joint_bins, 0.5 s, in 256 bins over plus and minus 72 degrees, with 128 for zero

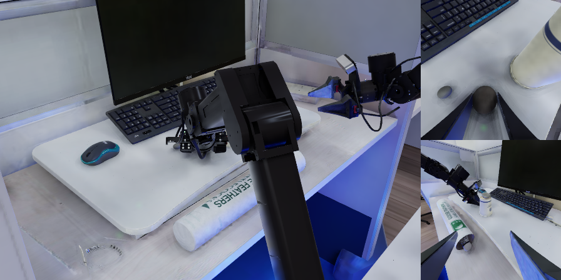R joints -16 79 27 35 -63 -17, 342 -236 109, 66 73 -17, 75 -67 1, 87. L joints -25 122 89 -9 13 15, 499 20 14, 52 -52 -68, -71 -70 0, 40. Camera -117 614 516, 62 -62 -49, -71 -70 0

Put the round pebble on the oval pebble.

128 128 128 128 128 128 255 123 115 136 108 124 124 107
